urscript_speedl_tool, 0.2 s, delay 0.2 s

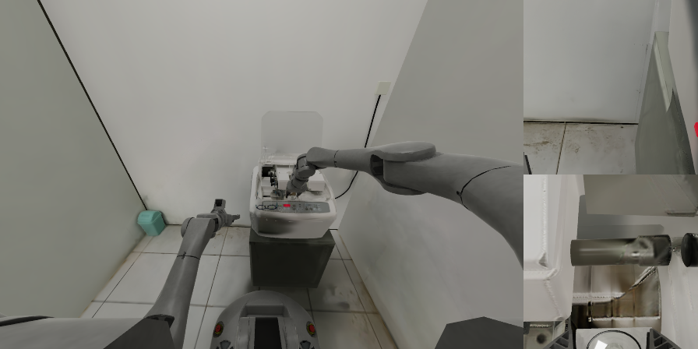R 193 572 728, 2 87 50, 100 0 -4, 49. L -190 647 623, 2 66 75, 100 -2 -1, 119. Base. Camera 1452, 0 51 86, 100 -1 0

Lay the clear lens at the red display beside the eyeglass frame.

speedl(in_tool([-0.004, -0.001, 0.000, 0.00, 0.00, 0.00]), a=5) # right
rq_move(237) # right
speedl(in_tool([0.000, 0.000, 0.000, 0.00, 0.00, 0.00]), a=5) # left
rq_move(3) # left
set_base([0.000, 0.000, 0.00])
